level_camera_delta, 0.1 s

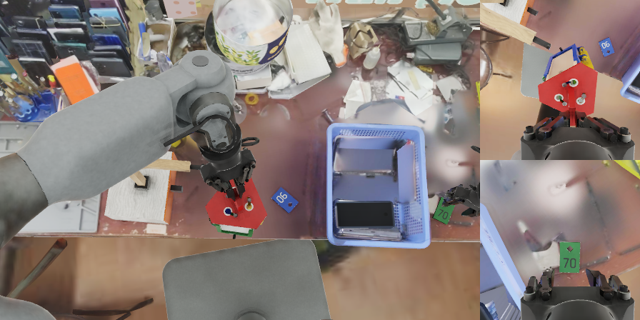R 536 1158 167, -3 100 -6, 91 0 -42, 53. L -6 855 145, 14 92 -35, 92 1 38, 10. Camera 1228, 0 97 25, 100 0 0

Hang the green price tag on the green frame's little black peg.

R501506500500500500501 L500500500500500500490
